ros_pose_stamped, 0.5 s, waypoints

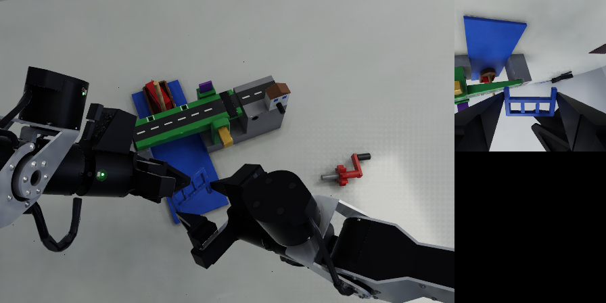R 265 8 141, 56 62 -55, -56 77 30, 69. L 292 32 176, 4 -69 -72, 55 61 -56, 25. Camera 109 2 636, 41 -9 -91, -22 -98 0
right_pose: {position: {x: 0.2649, y: 0.0079, z: 0.1414}, orientation: {x: -0.206, y: 0.856, z: 0.268, w: 0.391}}
right_gripper: {position: 0.0689}
left_pose: {position: {x: 0.2924, y: 0.0316, z: 0.1759}, orientation: {x: 0.260, y: 0.890, z: -0.354, w: 0.126}}
left_gripper: {position: 0.0250}

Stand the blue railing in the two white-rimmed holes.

right_pose: {position: {x: 0.2649, y: 0.0081, z: 0.1418}, orientation: {x: -0.206, y: 0.856, z: 0.268, w: 0.391}}
right_gripper: {position: 0.0286}
left_pose: {position: {x: 0.2916, y: 0.0223, z: 0.1650}, orientation: {x: 0.262, y: 0.890, z: -0.351, w: 0.125}}
left_gripper: {position: 0.0217}
